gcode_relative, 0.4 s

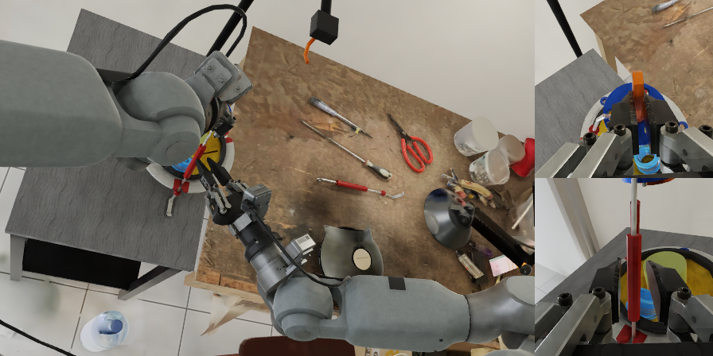R 436 22 169, 76 58 -28, 55 -81 -19, 23. L 510 35 253, 57 -41 -71, -59 -81 0, 6. Camera 82 235 926, 40 -37 -84, 11 -89 44

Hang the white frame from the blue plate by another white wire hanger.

T1 G91 G1 X-7.3 Y-7.4 Z4.1 A0.0 B0.0 C0.0 S23.7
T2 G91 G1 X0.0 Y0.0 Z0.0 A0.0 B0.0 C0.0 S0.0
